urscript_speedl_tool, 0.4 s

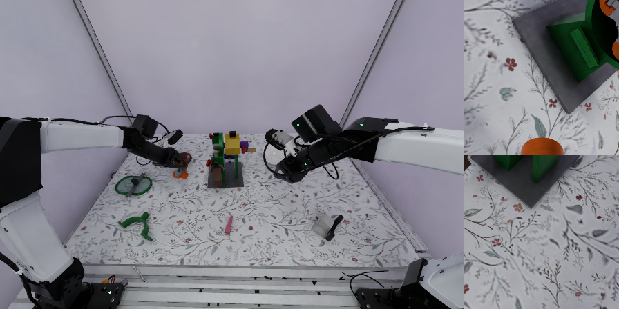R 145 401 369, -38 83 42, 71 -2 70, 48. L -209 481 482, 61 75 25, 76 -45 -47, 26. Camera 598, -1 67 74, 100 2 0

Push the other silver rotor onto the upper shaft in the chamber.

speedl(in_tool([0.000, 0.000, 0.000, 0.00, 0.00, 0.00]), a=5) # right
rq_move(123) # right
speedl(in_tool([0.068, 0.040, 0.012, -0.46, 0.26, 0.47]), a=5) # left
rq_move(255) # left
